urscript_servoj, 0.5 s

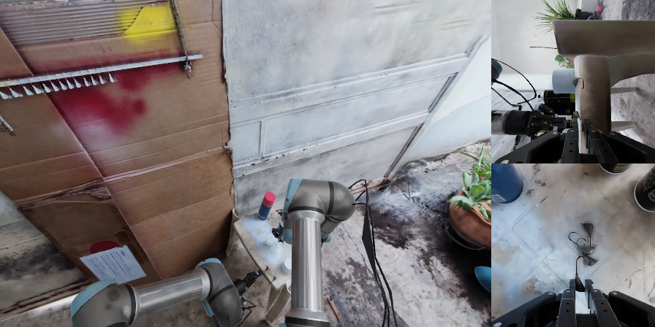R joints 82 -11 90 -165 -86 185, 587 -234 43, -7 7 -100, -23 -97 -6, 17. L joints 32 41 53 -268 -89 -91, 416 -102 19, 54 -83 -11, -7 8 -99, 11. Camera -40 -14 1371, 68 -1 -73, -2 -100 0
servoj([1.4318, -0.1979, 1.5756, -2.8740, -1.5058, 3.2291]) # right
rq_move(206) # right
servoj([0.5558, 0.7236, 0.9280, -4.6852, -1.5485, -1.5867]) # left
rq_move(222) # left

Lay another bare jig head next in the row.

servoj([1.5603, -0.2272, 1.6446, -2.8681, -1.5527, 2.2335]) # right
rq_move(255) # right
servoj([0.5567, 0.7407, 0.8964, -4.6774, -1.5497, -1.5894]) # left
rq_move(121) # left
